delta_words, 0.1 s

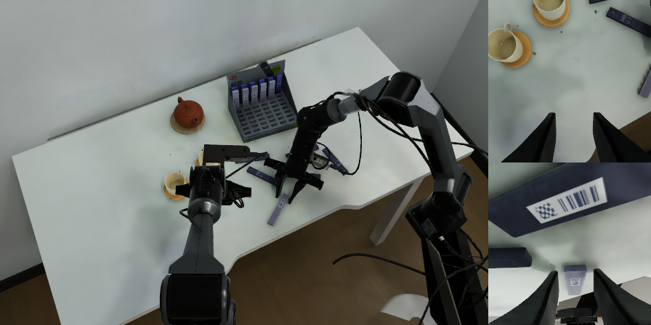R 114 1108 604, -28 80 -53, 88 0 -47, 32. L -63 959 526, 0 93 37, 100 1 -3, 31. Camera 1123, 0 84 54, 100 0 0

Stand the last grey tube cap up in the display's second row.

R left 1 down 2 away 1 tipaway 0 open 1 L right 0 open 1
